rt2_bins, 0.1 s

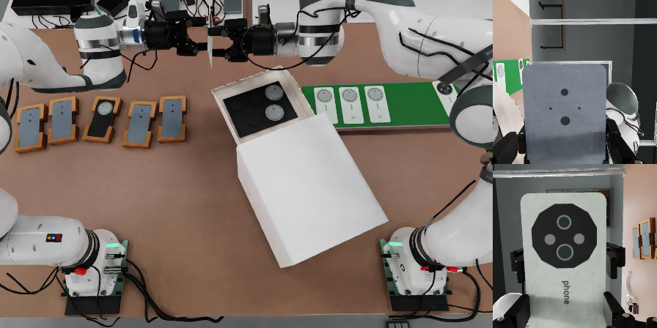R 524 108 403, -1 100 0, -1 0 -100, 73. L 556 117 401, 1 -100 0, -1 0 100, 88. Camera -76 3 1047, 35 2 -94, -1 -100 -2

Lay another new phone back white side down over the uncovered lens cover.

0 128 128 128 128 128 128 74 128 128 128 128 128 128 5
